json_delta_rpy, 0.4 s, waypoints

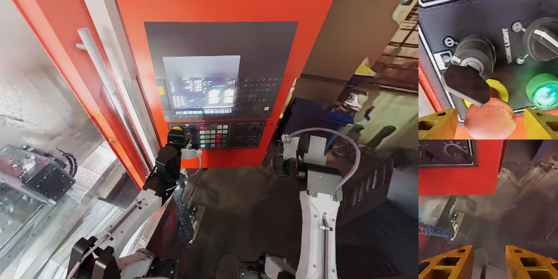R 293 -261 1398, 66 1 -75, 3 -100 2, 25. L 418 132 1399, 100 6 -4, -5 20 -98, 53. Camera -69 -20 1936, 66 2 -75, 2 -100 -1

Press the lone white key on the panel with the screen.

{"right": {"position": {"x": 16.5, "y": 15.1, "z": 42.8}, "rotation": {"roll": 2.2, "pitch": -17.0, "yaw": 0.5}, "grip": 0.00}, "left": {"position": {"x": -46.8, "y": -0.3, "z": 0.6}, "rotation": {"roll": -7.8, "pitch": -1.4, "yaw": 0.6}, "grip": 0.57}}
